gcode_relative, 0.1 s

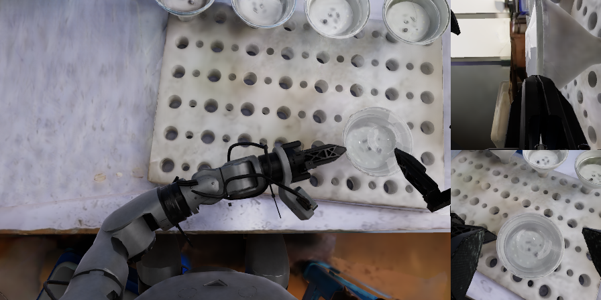R 228 -281 251, 74 30 -60, 37 -93 -2, 82. L 237 -202 136, 24 -97 -2, 0 2 -100, 0. Camera 143 5 701, 17 -4 -98, -1 -100 4

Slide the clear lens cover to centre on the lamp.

T2 G91 G1 X-1.9 Y10.0 Z0.1 A-0.1 B0.1 C-0.1 S0.0
